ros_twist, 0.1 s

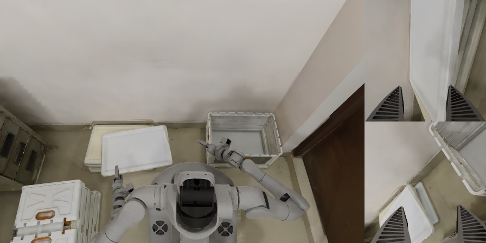R 417 -77 420, 54 43 -73, -33 -69 -65, 99. L 293 521 242, 87 28 -41, -39 -12 -91, 87. Camera -176 36 1725, 51 2 -86, 2 -100 -2

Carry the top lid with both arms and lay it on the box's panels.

right_twist: {linear: {x: 0.007, y: 0.048, z: -0.008}, angular: {x: 0.16, y: 0.10, z: -0.01}}
right_gripper: {position: 0.100}
left_twist: {linear: {x: -0.001, y: 0.018, z: -0.025}, angular: {x: 0.06, y: -0.05, z: 0.01}}
left_gripper: {position: 0.088}
